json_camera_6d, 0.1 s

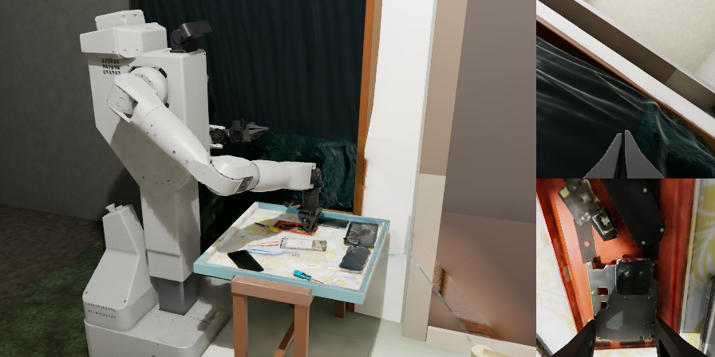R 159 187 1994, 0 95 32, 46 -29 84, 45. L -9 -198 2100, 91 -13 -41, 3 97 -24, 3. Camera 877, 0 -94 -34
{"right": {"position": [0.159, 0.187, 1.994], "rotation": [-0.889, -0.145, 0.434, 0.458, -0.288, 0.841], "gripper": 0.045}, "left": {"position": [-0.009, -0.198, 2.100], "rotation": [-0.424, -0.208, -0.881, 0.027, 0.970, -0.242], "gripper": 0.003}}

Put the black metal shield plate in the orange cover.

{"right": {"position": [0.158, 0.188, 1.997], "rotation": [-0.889, -0.146, 0.434, 0.458, -0.288, 0.841], "gripper": 0.060}, "left": {"position": [-0.009, -0.198, 2.099], "rotation": [-0.424, -0.209, -0.881, 0.026, 0.970, -0.242], "gripper": 0.003}}
